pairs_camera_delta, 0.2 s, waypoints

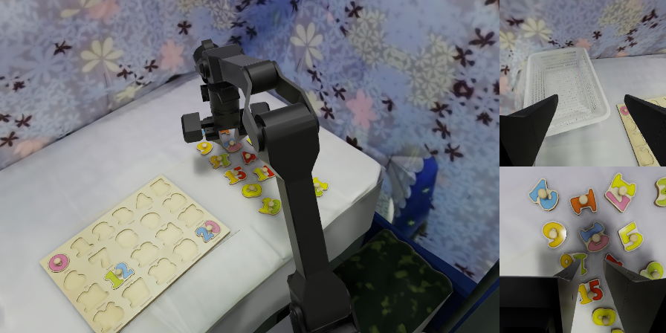R -47 -57 921, 1 50 87, 98 -17 8, 27. L -474 105 471, -44 -3 90, 80 -47 37, 86. Camera 698, -3 -67 -74

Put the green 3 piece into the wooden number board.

R: position x=+99 y=-82 z=+86 rotation rx=+9.3 ry=+11.1 rz=+14.5 grip=-1 | L: position x=+0 y=+0 z=+0
